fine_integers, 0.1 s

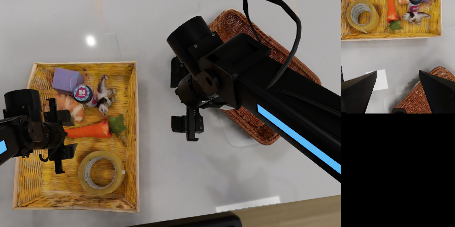R 369 -27 225, 5 33 -94, 98 -18 -1, 72. L 370 231 73, 10 -17 -98, -99 6 -11, 44. Camera 234 5 804, 19 -4 -98, -18 -98 0
36909,-2696,22545,-22211,-18480,-3714,7199,36972,23096,7289,21103,-22520,3024,4436

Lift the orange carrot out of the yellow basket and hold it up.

36912,-2690,22562,-22207,-18485,-3722,7112,38030,23112,4159,21263,-22605,3118,4364
